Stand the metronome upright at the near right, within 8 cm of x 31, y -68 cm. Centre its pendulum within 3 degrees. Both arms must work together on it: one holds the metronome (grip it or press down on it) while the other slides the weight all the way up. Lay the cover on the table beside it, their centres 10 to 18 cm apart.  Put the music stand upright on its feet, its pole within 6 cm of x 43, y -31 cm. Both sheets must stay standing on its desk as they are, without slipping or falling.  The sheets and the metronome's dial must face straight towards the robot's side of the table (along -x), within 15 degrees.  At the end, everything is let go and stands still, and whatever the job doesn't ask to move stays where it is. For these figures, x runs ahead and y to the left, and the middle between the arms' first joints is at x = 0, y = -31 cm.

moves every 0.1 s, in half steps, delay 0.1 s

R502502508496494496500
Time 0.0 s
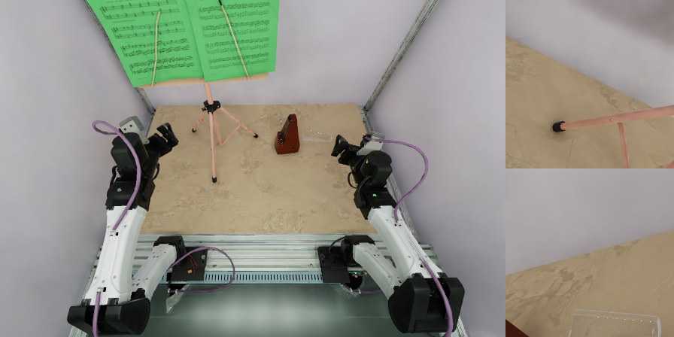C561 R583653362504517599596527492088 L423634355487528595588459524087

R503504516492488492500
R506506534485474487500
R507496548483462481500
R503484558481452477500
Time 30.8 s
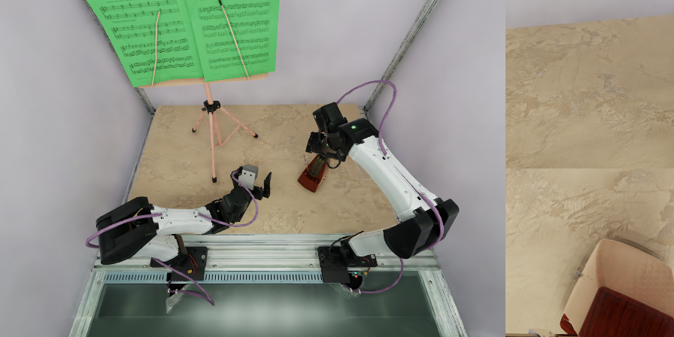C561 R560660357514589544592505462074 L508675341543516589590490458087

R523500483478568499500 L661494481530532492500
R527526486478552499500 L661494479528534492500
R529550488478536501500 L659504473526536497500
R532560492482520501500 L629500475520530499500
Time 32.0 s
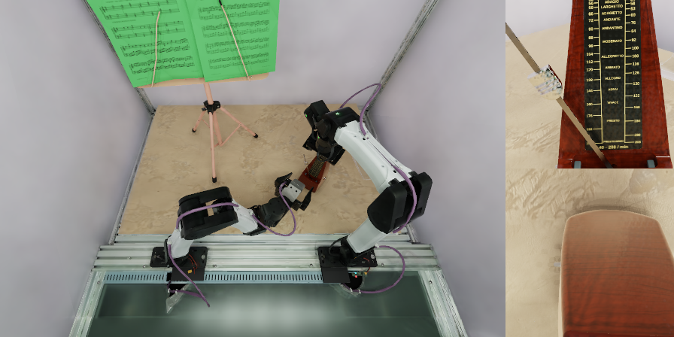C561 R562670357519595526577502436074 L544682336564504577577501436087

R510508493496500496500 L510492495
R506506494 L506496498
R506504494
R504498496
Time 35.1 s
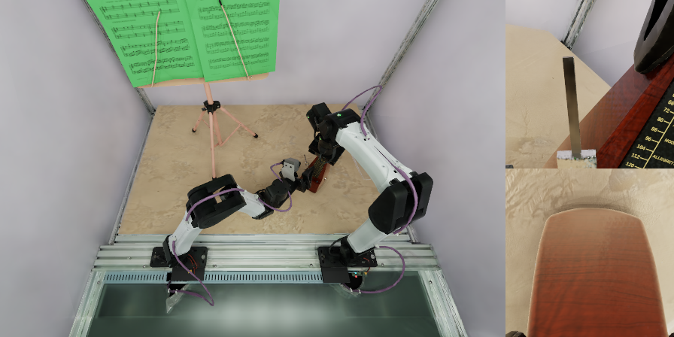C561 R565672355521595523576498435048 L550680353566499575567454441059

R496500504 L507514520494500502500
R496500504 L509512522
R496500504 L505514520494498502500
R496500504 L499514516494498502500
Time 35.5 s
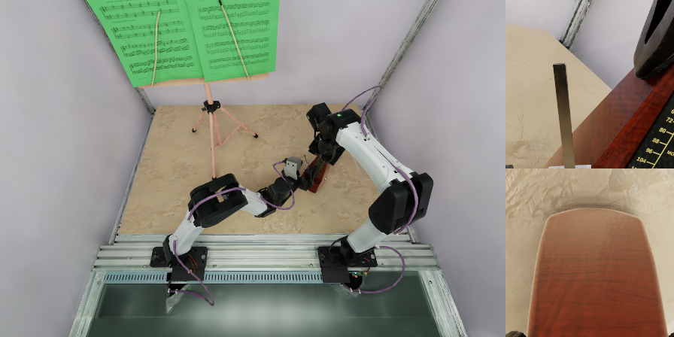C561 R565672355521595523576498435048 L552680354566500575567454441059

R496500504 L497514512494498502500
R496500504 L495514510494498502500
R498500504 L495514510
R498500502 L493512510
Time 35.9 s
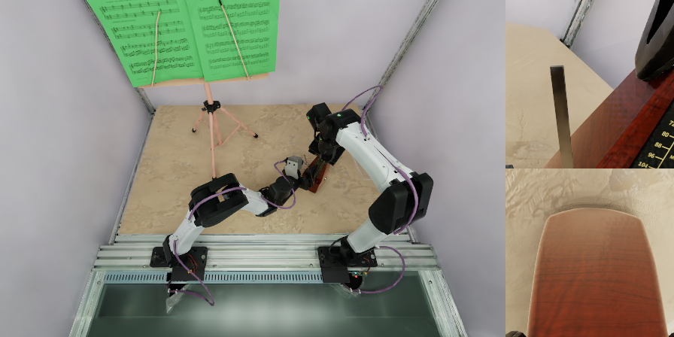C561 R564672355521595523577498436048 L552681354566501575567454442059

R498498502 L493510510
R498498504 L494508508
R498500502 L498504504
R498500502
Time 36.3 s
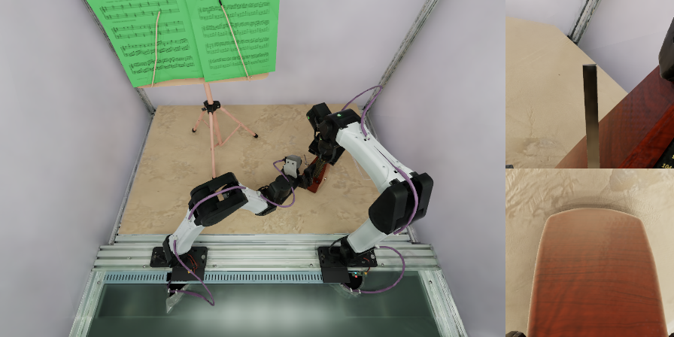C561 R564672355521595523577498436048 L551682356565502576568453443059

R498500502
hold
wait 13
L500500498500500500492
L500500500500500500492
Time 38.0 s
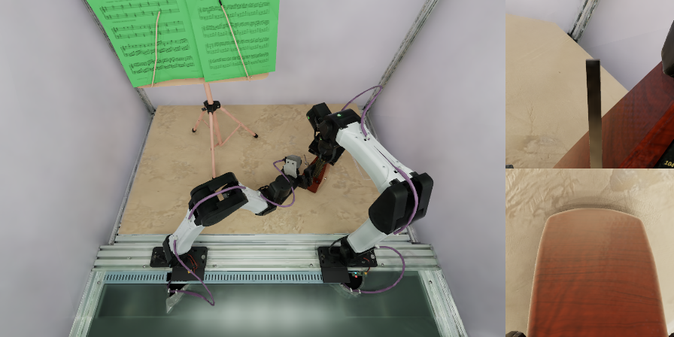C561 R564672355521595523577498436048 L552682356565503576568453443056

L500500500500500500485
L500502500500500500485
L500502500500500500485
L500502498500500500485
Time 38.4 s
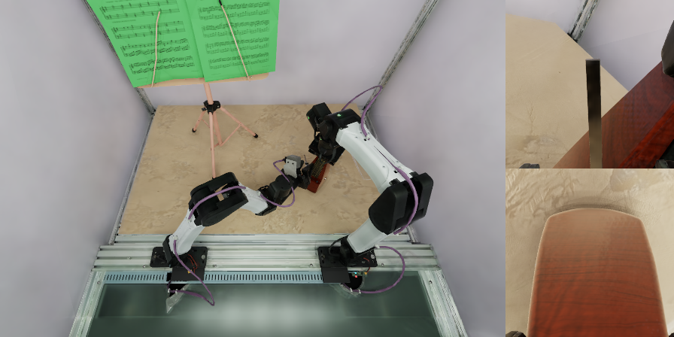C561 R564672355521595523577498436048 L552682356565503576568453443036

L500502500500500500485
L500502500500500500485
L500502500500500500485
L500502500500500500488
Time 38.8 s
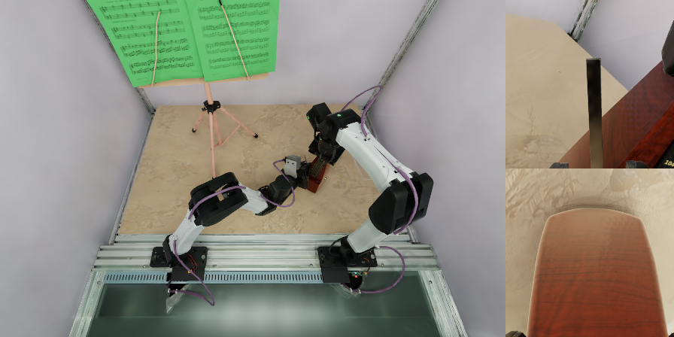C561 R564672355521595523577498436048 L552682356565503576568453443015

L500500500500500500490
L500500500500500500495
L504496496504500504495
L506492494511500509495
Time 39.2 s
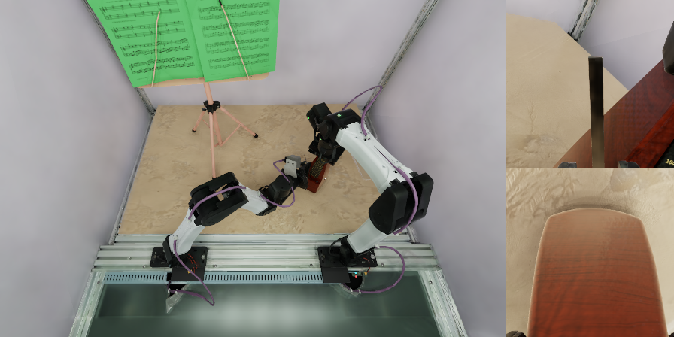C561 R564672355521595523577498436048 L552682356565503576568453443014

L511488489515500517490
L513484487521498525490
L515480483526498529490
L517476479528498533490
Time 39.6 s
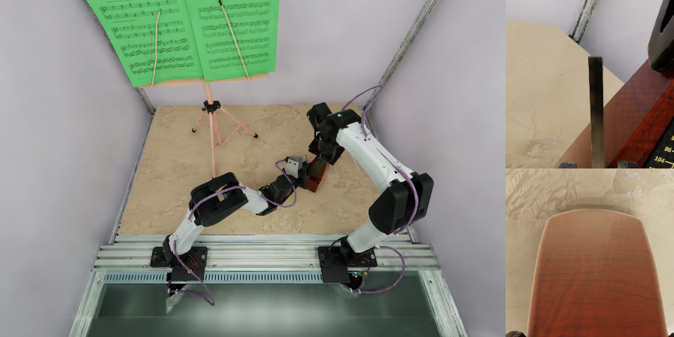C561 R564672356521595524577499436048 L553682355565502576571462440014

L519472477528496533490
L519470477528496535490
L517464477526496533490
L517458477526496531490
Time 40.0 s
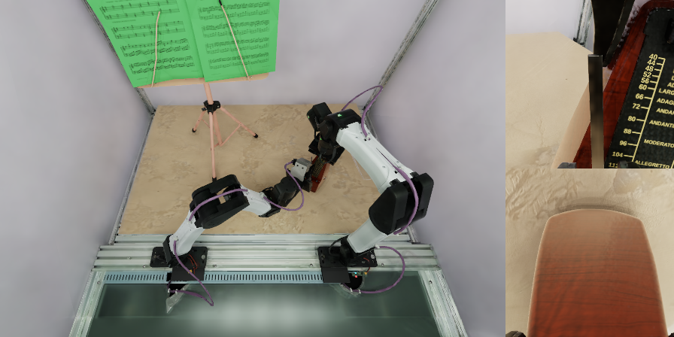C561 R564672356521595524577499436048 L556680353565503576575481437014

L515448477524496529490
L513438477523496525490
L505430482517496517490
L499422484513496509490
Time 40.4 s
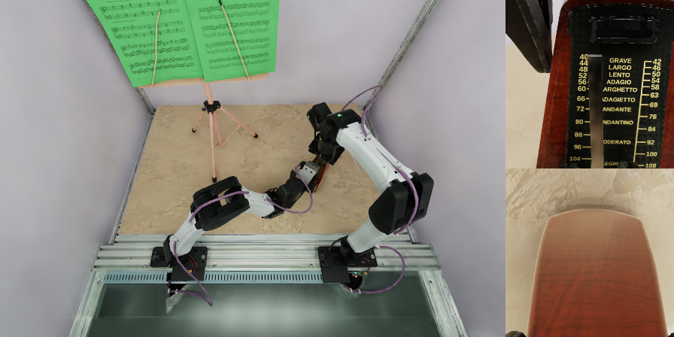C561 R564672356521595524577499436048 L558680351565505576576496435014

L495426488508496502490
L493434488508496500490
L493446490506496498490
L493452490506496498490
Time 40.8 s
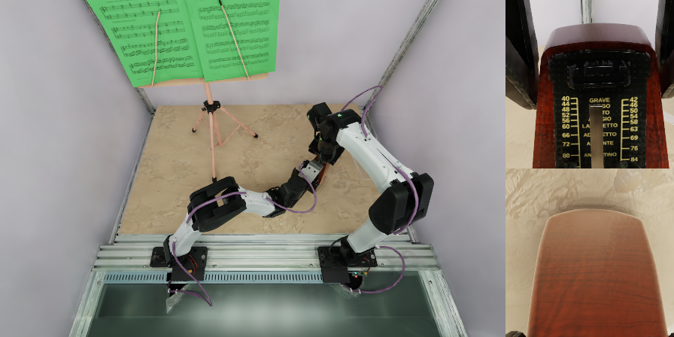C561 R564672356520595524577499436048 L559676351565505576576500435014

L493452490504496498490
L493452490504496498490
L494456492
L494468494
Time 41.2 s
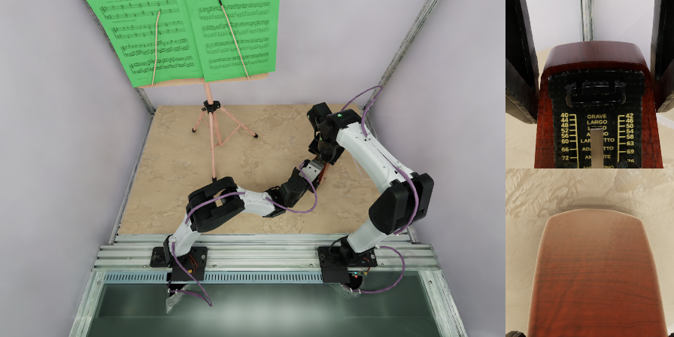C561 R564672356520595524577499436048 L559673350565504576576501435014

L496488496
L496490500
R504500502 L496490500
R504500502 L496490502
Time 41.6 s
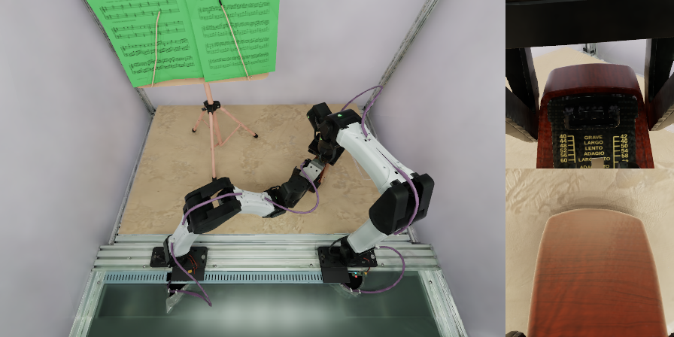C561 R564672355520595523577500437048 L559672349564505577577502436014

R504500502 L496490502
R504500504 L498490502502498496540
R504500504 L498492502502500496540
R504500502 L500492500502500496540
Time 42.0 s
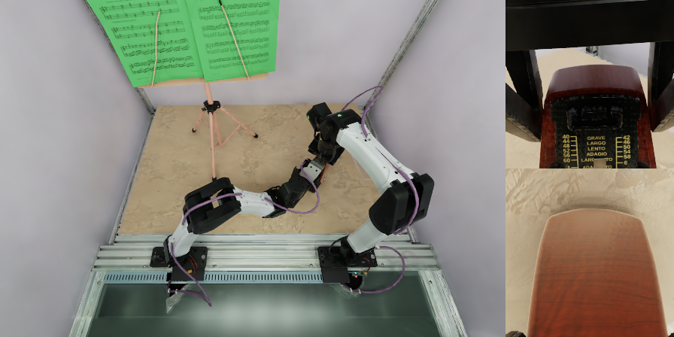C561 R564672355520595523576500435048 L558670349562503578578502438051

L504504502500504498519
L504518504498504502515
L506522502498504504507
L506522502498504504500
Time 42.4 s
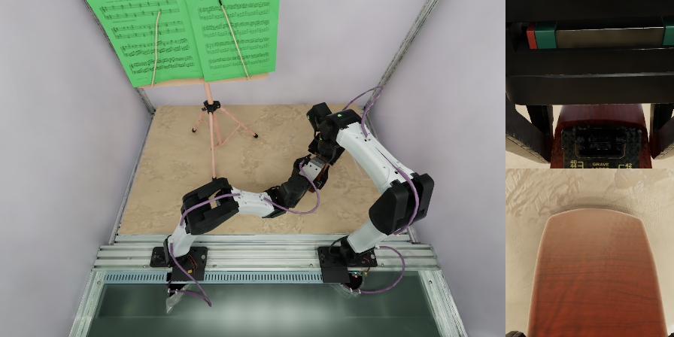C561 R564672355520595523576500434048 L558667349562501579579500438070

L506522500
L506522500
L491520482
L474520465
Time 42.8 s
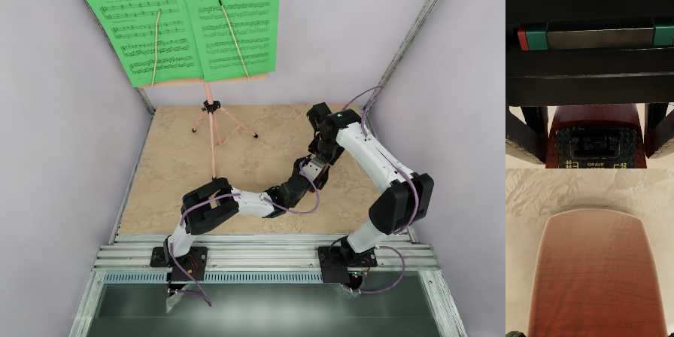C561 R564672356520595523576500435048 L558667349563501578578500437070

R504498500 L435514454
R504496500 L403494447498496502500
R508472498502500498490 L378446475502490494500
R512448495 L370410505505486486500
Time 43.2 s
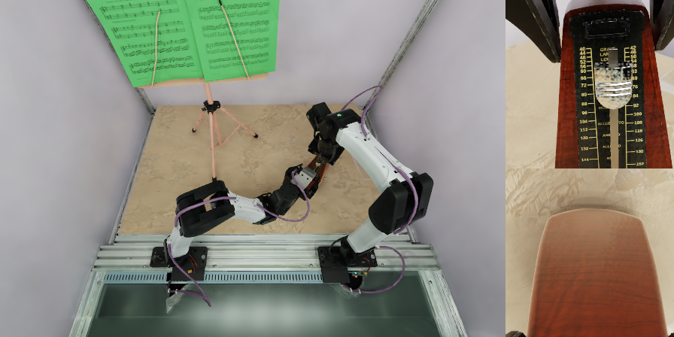C561 R564672356520595523577499436048 L547674342564509577577504436070

R530436492504488496490 L366410532505482486500
R547428489506474496490 L358434546504480494500
R561444485506462498490 L357454550500480500500
R565452482506452500490 L362466542498484504500
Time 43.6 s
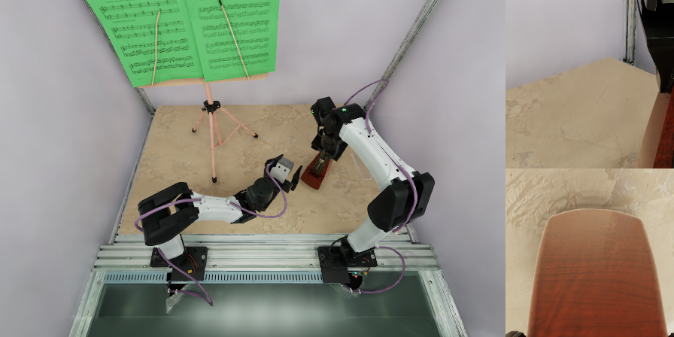C561 R569668358521595524581497441048 L526659348556500583583499444070

R555460481506444504490 L368474537496486506500
R543474484504438506490 L370480535494488508500
R534484492504436508490 L372488535495488510500
R532486498506434508490 L374494533493490512500
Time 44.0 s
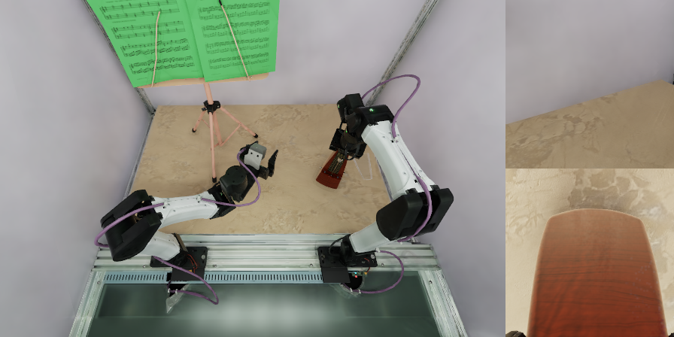C561 R581664356518595527590495457048 L508650354549496587587497451070

R530484500509434510490 L376498531491492513500
R528478500511432509490 L378502531489496515500
R520484501513436509490 L380506531489498513500
R512490501513442509490 L382512531487500513500
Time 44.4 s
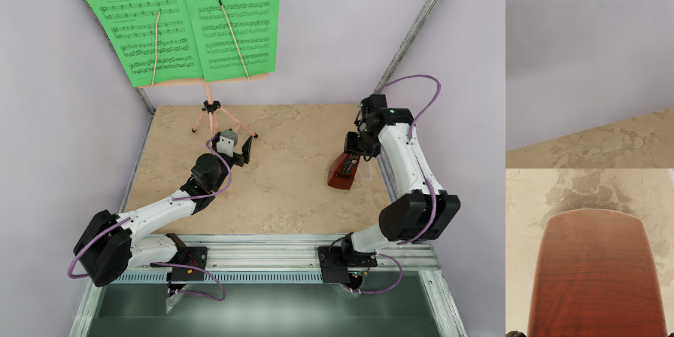C561 R592666356509596527598495483048 L483641362540494592592498460070

R494502502513456509490 L387518528485504513500
R480508503515468511490 L391516528485506511500
R470508506515478511490 L393506528486510509500
R470502506517486513490 L397492528490512507500
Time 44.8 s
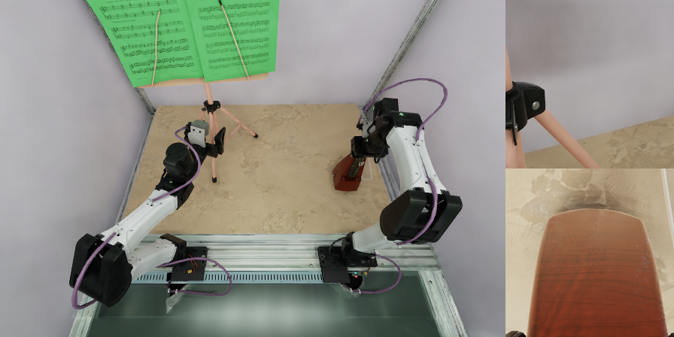C561 R594671355505597526600495498048 L461641369535499594594499465070

R472488508519490511490 L419484521494514504500
R472486510517492511490 L443486515494516502500
R474488507513494511490 L482504507492516502500
R474492505511494511490 L500516504490514503500
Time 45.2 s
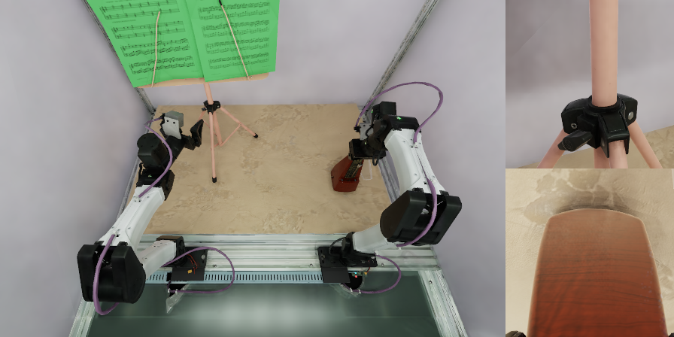C561 R594672356505596528600495500048 L447636372537498593593499463070

R474494503511494511490 L510518501490510503500
R474498503509494512490 L506514502492504502500
R476500503509494512490 L500514504492502502500
R476504503507496512490 L498512506494500502500
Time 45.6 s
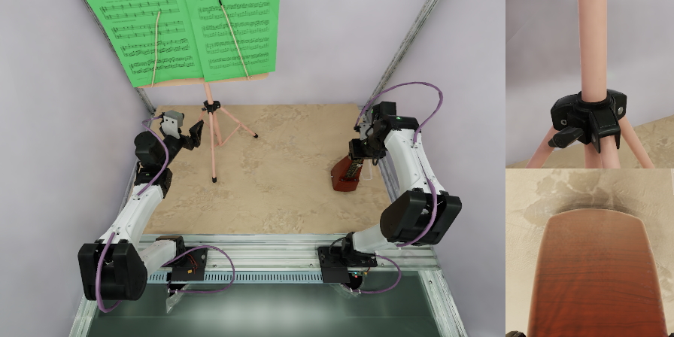C561 R594672356505596528600495500048 L448637372540500591591499460070

R476504503507496512490 L498510504
R474504503507496512490 L496508504
R476504503507496512490 L496504502
R476504503507496512490 L496500502
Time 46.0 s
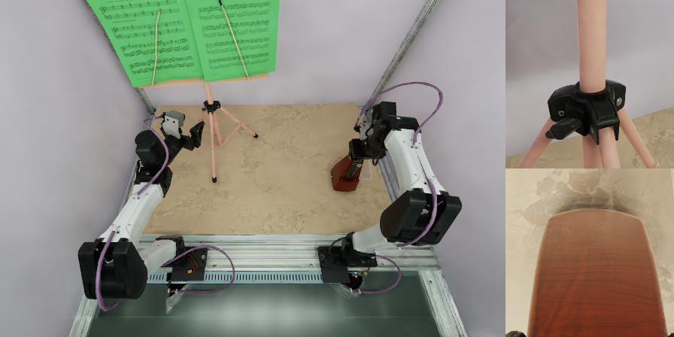C561 R594672356505596528600495500048 L448638372541503591591498459070

R476504503507496512490
R476502503507496512490
R478502503507496512490
R480502501505496512490
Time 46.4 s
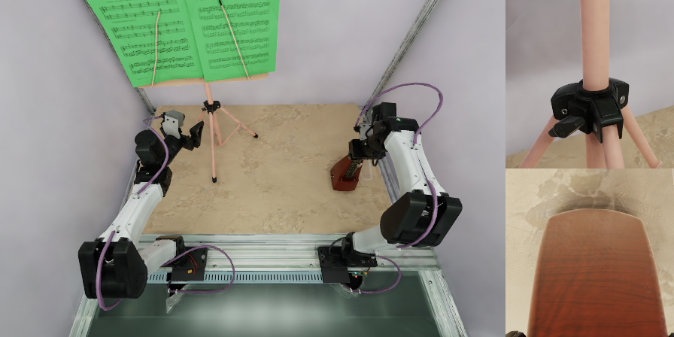C561 R594672356504595530600496500048 L448638372541503591591499459070

R484500499503498510490
R488500497500498508490
R492498492
R492498492
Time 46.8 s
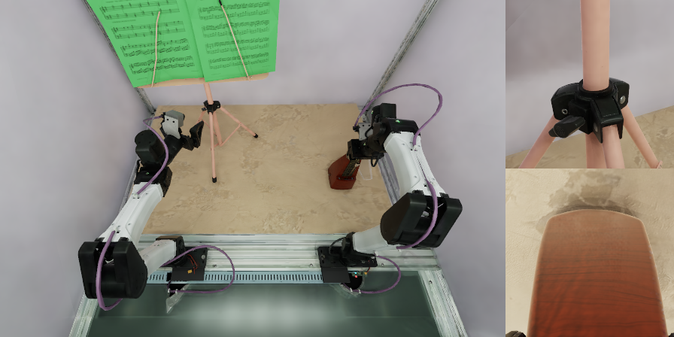C561 R593672357501595532600498501048 L448638372541503591591499459070

R490498493
R490498495
R492498494
R496500494
R496500494
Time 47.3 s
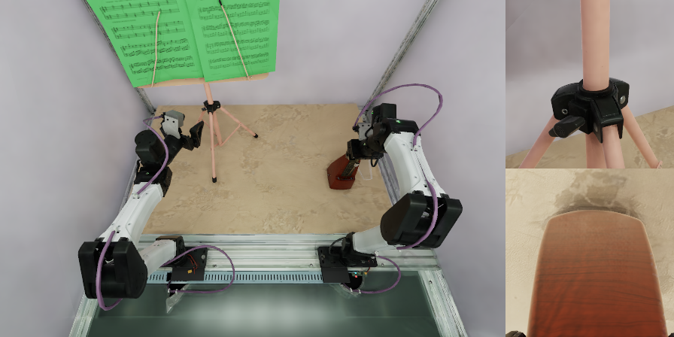C561 R592672357499595532600500502048 L448638372541503591591499459070

R498500494
R500500496
R502500496
R502502496
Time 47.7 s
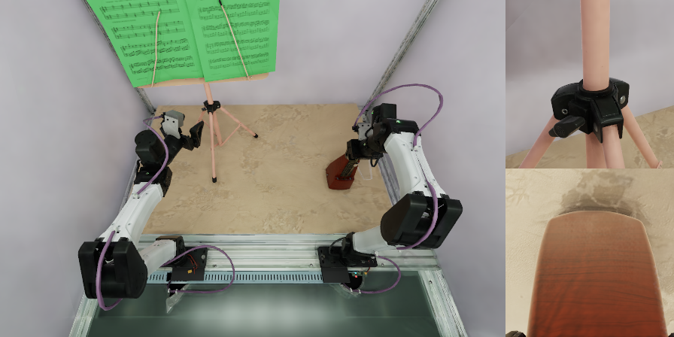C561 R591672357498595532600501503048 L448638372541502591591499459070

R502500496
R502500496
R502500496
R502500496
R504502496
R504500496498502498521 L505496520500496500492
R504500498498500498521 L510490539502492500492
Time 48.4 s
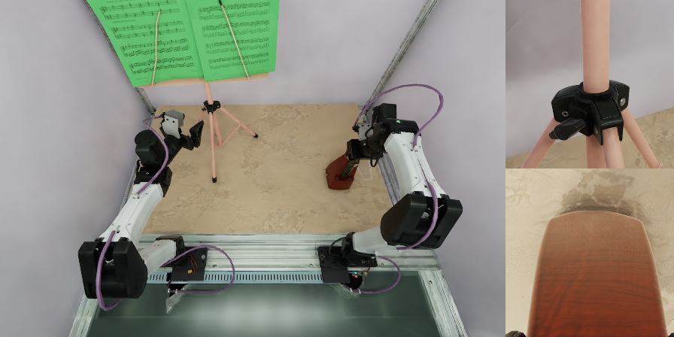C561 R591672357497595532600502502050 L448638372541502591591499459068

R504478494498500496517 L526486567502492500494
R512454497502500492500 L541484584502494500500
R513420487512500491500 L547482588
R515398475520500491500 L545484586504494500500
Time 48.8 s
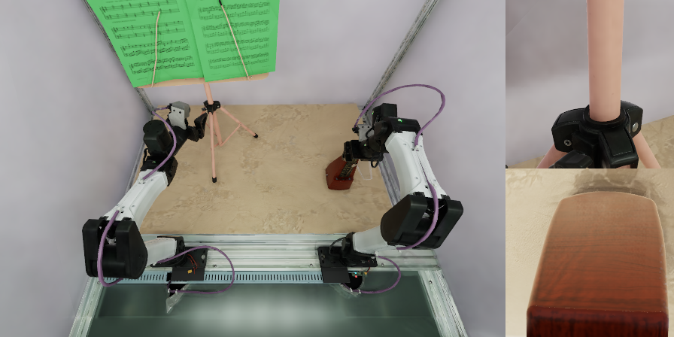C561 R590670354495596529600505501067 L452638383539504592592499461063

R513418451532500490500 L538486576504494500500
R513438437542500492500 L536486566504494498500
R514466431548500491500 L531486558504494498500
R515484437550498491500 L529488552
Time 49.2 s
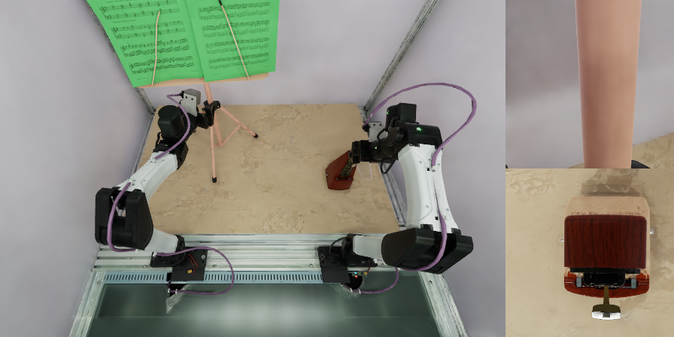C561 R589657342496589545600505500067 L458638397538504592592499462063

R516486455554496491500 L526488539
R516484465555494489500 L522490529502498498500
R517482479549494489500 L515490513
R514480491541492488500 L512490505
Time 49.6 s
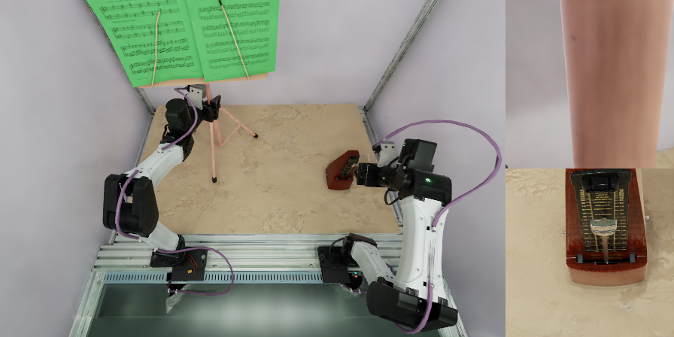C561 R590656329497576565600505498067 L461638402537503593593500463063

R513482509529492488500 L510492499
R513492523517492489500 L510494499
R514492527511492487500 L510494499
R516492527509494487500 L510494499
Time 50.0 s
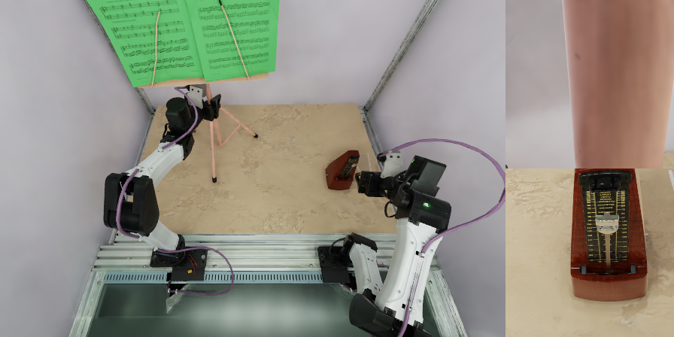C561 R589655327496570571600506500067 L461637402537503593593500463063

R517494525509496487500 L510494499
R519494523507498488500 L506496500
R519494521507500488500
R517494517506500492500
